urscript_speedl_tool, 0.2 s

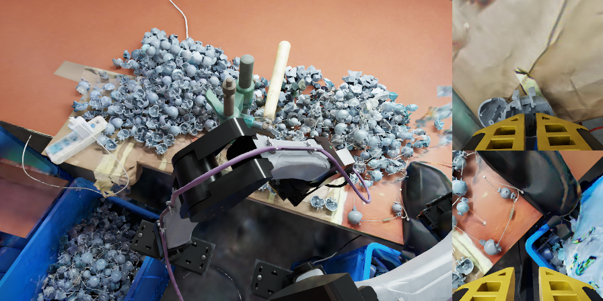R 408 494 94, 36 91 19, 45 0 -89, 13. L 141 663 234, -20 96 18, 64 27 -72, 4. Camera 702, 0 88 47, 100 0 0

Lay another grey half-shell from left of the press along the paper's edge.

speedl(in_tool([0.000, 0.000, 0.000, 0.00, 0.00, 0.00]), a=5) # right
rq_move(220) # right
speedl(in_tool([0.001, 0.000, 0.005, 0.02, -0.01, 0.01]), a=5) # left
rq_move(211) # left
